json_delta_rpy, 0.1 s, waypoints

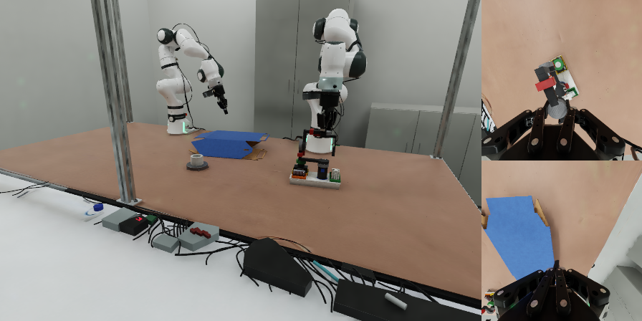R 45 -82 199, -5 34 -94, -99 -17 -1, 0. L 497 631 221, 5 0 -100, -96 28 -5, 41. Camera 1665 804 487, -85 -41 -32, -43 90 0

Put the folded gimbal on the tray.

{"right": {"position": {"x": -0.4, "y": 0.3, "z": -0.3}, "rotation": {"roll": 0.0, "pitch": 0.2, "yaw": 0.1}, "grip": 0.00}, "left": {"position": {"x": 5.1, "y": 2.9, "z": 1.1}, "rotation": {"roll": 0.3, "pitch": 0.2, "yaw": -0.1}, "grip": 0.01}}
